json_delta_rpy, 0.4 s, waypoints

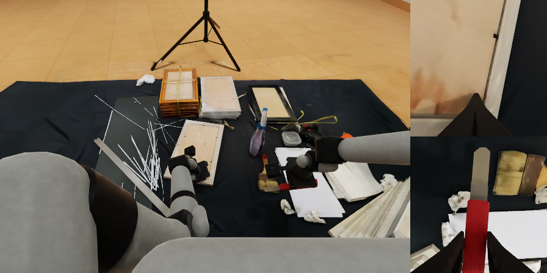R 432 -245 145, 7 -1 -100, 100 -1 7, 23. L 553 49 25, 45 -43 -78, 6 -86 51, 0. Base. Camera 64 60 751, 70 -1 -71, 0 -100 1

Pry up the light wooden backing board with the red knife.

{"right": {"position": {"x": -0.1, "y": 0.0, "z": 0.0}, "grip": 0.00}, "left": {"position": {"x": -4.2, "y": -13.9, "z": 0.3}, "rotation": {"roll": 1.0, "pitch": 1.5, "yaw": -0.3}}, "base": {"forward": 0.0, "left": 0.0, "turn_left": 0.1}}
